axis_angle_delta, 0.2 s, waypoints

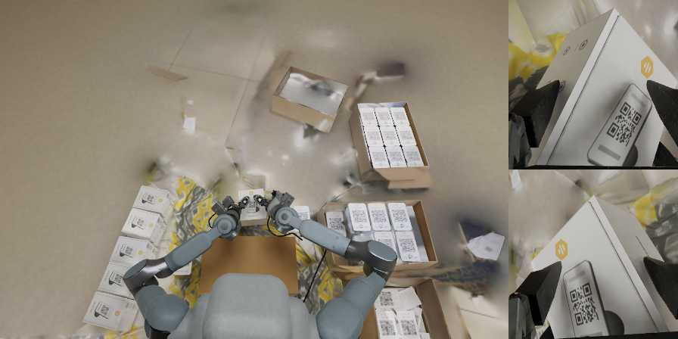R 558 -9 274, 55 39 -74, -26 -76 -59, 74. L 543 73 271, 65 -19 -74, 50 -63 60, 73. Camera 27 -15 1568, 48 3 -88, 5 -100 -1

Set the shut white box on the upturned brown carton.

right position: -4.5 2.0 3.2; rotation: 0.90 -0.07 0.43 2.3; gripper: 7.1
left position: -3.3 -1.8 3.5; rotation: -0.40 -0.24 -0.88 3.9; gripper: 7.2
